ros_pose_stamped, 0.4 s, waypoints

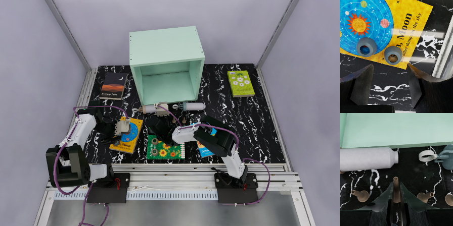R 341 45 66, 95 2 -31, 3 -100 4, 9. L 199 300 78, 5 -37 -93, -99 -11 -1, 54. Camera -170 -14 957, 51 3 -86, 1 -100 -2
right_pose: {position: {x: 0.3408, y: 0.0453, z: 0.0664}, orientation: {x: 0.808, y: 0.025, z: 0.588, w: 0.005}}
right_gripper: {position: 0.0089}
left_pose: {position: {x: 0.1987, y: 0.3000, z: 0.0782}, orientation: {x: 0.730, y: -0.657, z: 0.145, w: 0.123}}
left_gripper: {position: 0.0536}

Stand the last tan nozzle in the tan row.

right_pose: {position: {x: 0.3426, y: 0.0484, z: 0.0747}, orientation: {x: 0.795, y: 0.012, z: 0.606, w: 0.002}}
right_gripper: {position: 0.0000}
left_pose: {position: {x: 0.1963, y: 0.2999, z: 0.0782}, orientation: {x: 0.733, y: -0.653, z: 0.138, w: 0.129}}
left_gripper: {position: 0.0539}
